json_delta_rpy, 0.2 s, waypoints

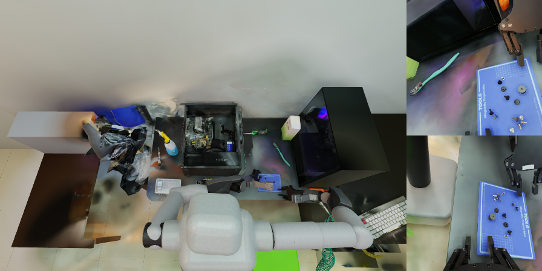R 222 -415 19, 19 71 -68, 96 2 29, 25. L 327 -297 25, 39 -64 -66, -87 -1 -50, 24. Camera 33 35 1282, 41 2 -91, 1 -100 -2

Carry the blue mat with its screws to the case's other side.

{"right": {"position": {"x": 2.4, "y": -0.7, "z": 21.4}, "rotation": {"roll": 0.2, "pitch": -0.4, "yaw": -0.3}}, "left": {"position": {"x": 0.4, "y": 0.1, "z": 20.5}, "rotation": {"roll": 0.1, "pitch": 0.0, "yaw": 0.0}, "grip": 0.36}}
